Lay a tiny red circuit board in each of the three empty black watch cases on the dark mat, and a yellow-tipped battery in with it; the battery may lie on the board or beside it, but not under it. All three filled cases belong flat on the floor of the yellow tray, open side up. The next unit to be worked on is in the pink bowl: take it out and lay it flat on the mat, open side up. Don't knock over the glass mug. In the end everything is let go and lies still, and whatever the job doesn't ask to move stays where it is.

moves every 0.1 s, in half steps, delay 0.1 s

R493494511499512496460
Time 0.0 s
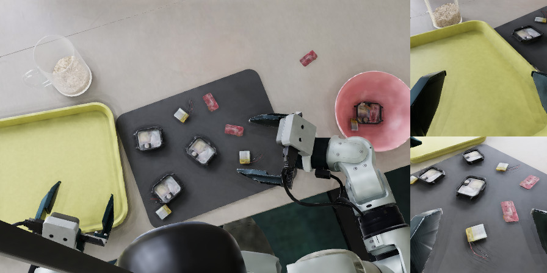C579 R515727289408536516523515596082e567701236 L451728270521531593597506476083e455701186

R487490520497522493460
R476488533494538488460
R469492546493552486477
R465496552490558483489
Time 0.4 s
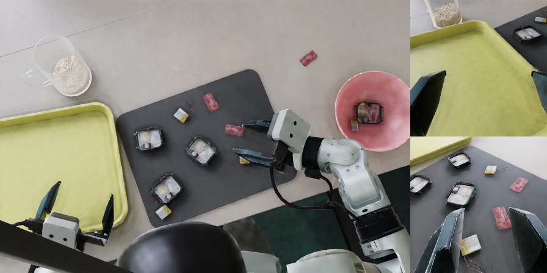C579 R513726293414541529538516591035e565702236 L451728270521531593597506476083e455701186

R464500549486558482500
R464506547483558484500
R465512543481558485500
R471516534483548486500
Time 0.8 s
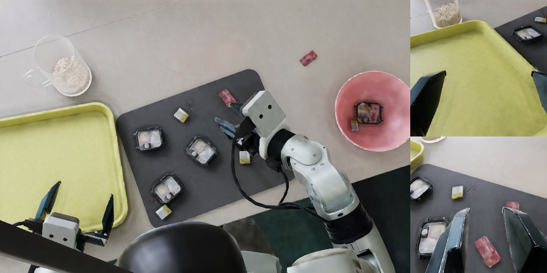C579 R506725303433550555570517570029e557708239 L451728270521531593597506476083e455701186

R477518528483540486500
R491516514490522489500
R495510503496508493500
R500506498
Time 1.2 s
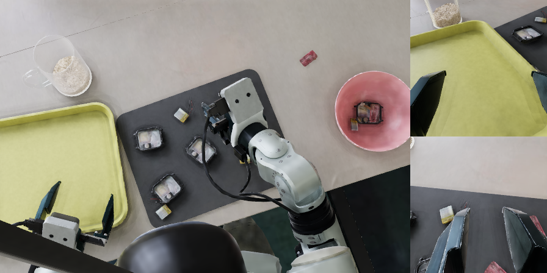C579 R503727308449558564584518551029e544713244 L451728270521531593597506476083e455701186

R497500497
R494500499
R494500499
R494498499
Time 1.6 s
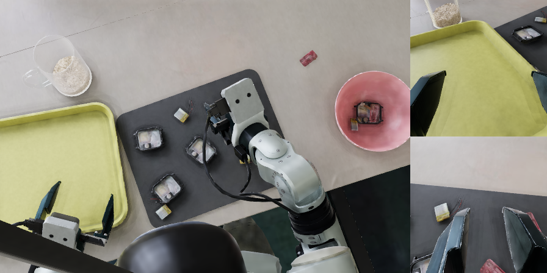C579 R503728308450559564585516551029e544713244 L451728270521531593597506476083e455701186

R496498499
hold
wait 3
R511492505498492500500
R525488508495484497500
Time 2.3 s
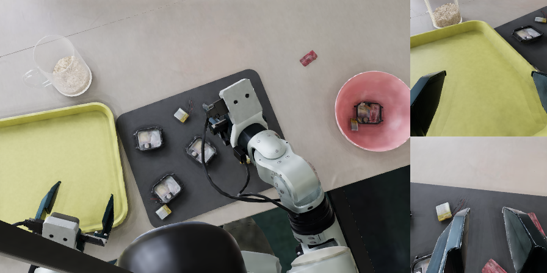C579 R503728308450559563584516552029e546712245 L451728270521531593597506476083e455701186

R551492512489472493500
R565502513483464492500
R562508514483466492500
R548508513486472497500
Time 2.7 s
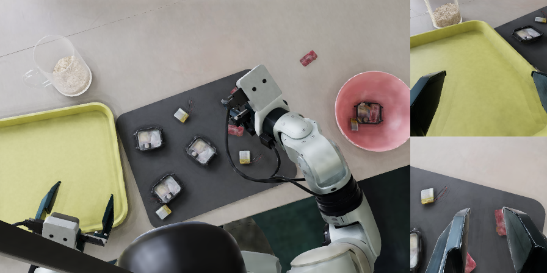C579 R512727310444566551575513565029e555707251 L451728270521531593597506476083e455701186

R525504508491486502500
R511502505495494503500
R501496502
R503496505
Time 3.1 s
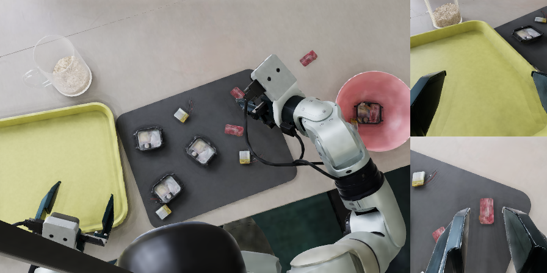C579 R516728311440569542568516571029e561702254 L451728270521531593597506476083e455701186

R505496505
R505496505
R505496505
R505496505
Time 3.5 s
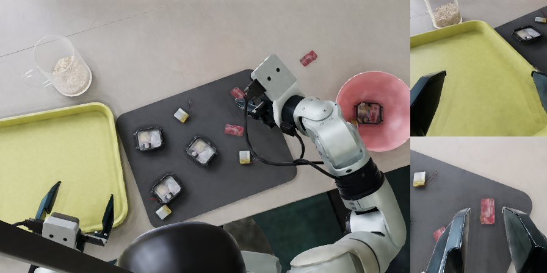C579 R516728311440568541568517571029e561702254 L451728270521531593597506476083e455701186

R503496503
hold
hold
hold
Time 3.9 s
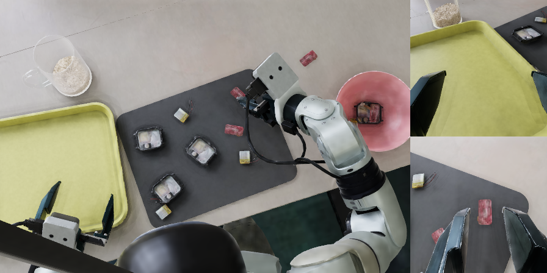C579 R516727312440568542568517571029e561702254 L451728270521531593597506476083e455701186

hold
R496522499
R492542500
R492548500
R496542501
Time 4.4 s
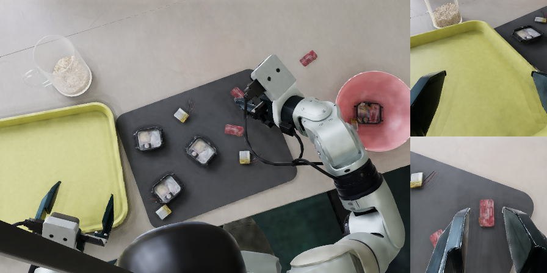C579 R515731312439567542568518571029e561702254 L451728270521531593597506476083e455701186

R498528500
R499522498
R499514496
R499510496
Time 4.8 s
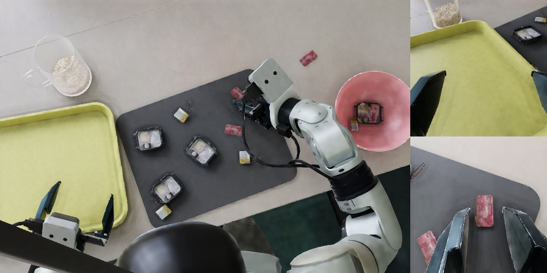C579 R515734312439567543568517571029e560703253 L451728270521531593597506476083e455701186

R499510496498500500480
R499510496498500500480
R499504496498498500489
R501498496
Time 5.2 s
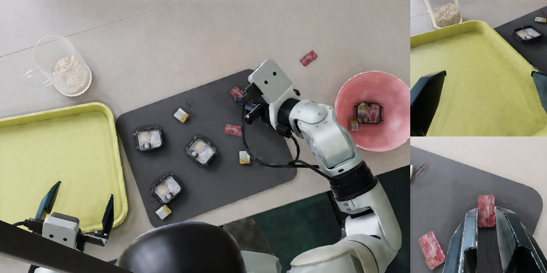C579 R514734312439567542568517571014e560703253 L451728270521531593597506476083e455701186

R501488496
R500476498
R485464492500488498505
R468454486502476500500
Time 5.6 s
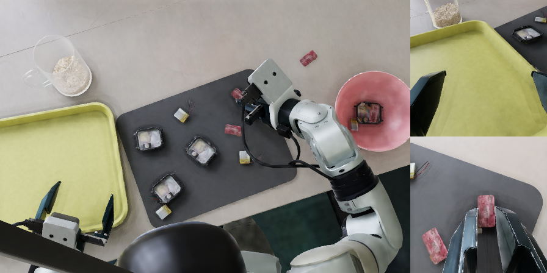C579 R515733311439568541567517572014e560703254 L451728270521531593597506476083e455701186

R441464470500454500500
R418478454498436501500
R407492448498426501500
R408500446498426500500
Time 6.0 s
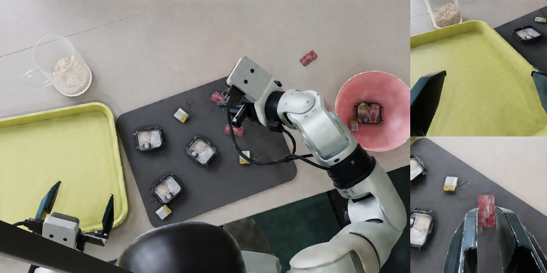C579 R504726307430567523545516588014e560699261 L451728270521531593597506476083e455701186

R412508447499426498500
R412512447499426498500
R425516454499436498500
R439520461499446498500
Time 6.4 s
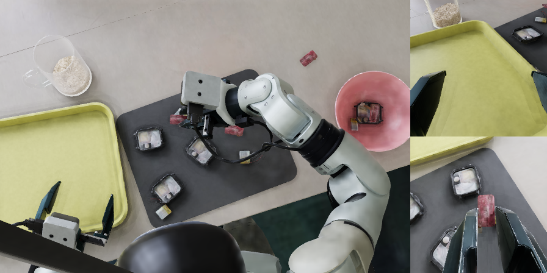C579 R487726298426567490502517598014e553695270 L451728270521531593597506476083e455701186

R470514479500468498500
R487506493500486500500
hold
R497496505
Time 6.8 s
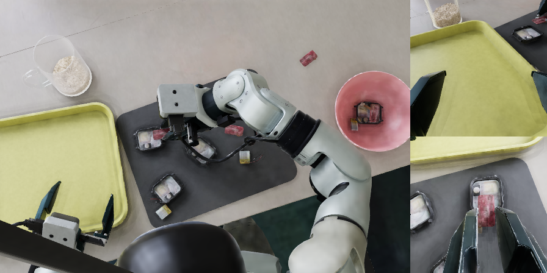C579 R482729294430567476485518597014e547695274 L451728270521531593597506476083e455701186

R497494503
R497494503
R497494503
R497494503
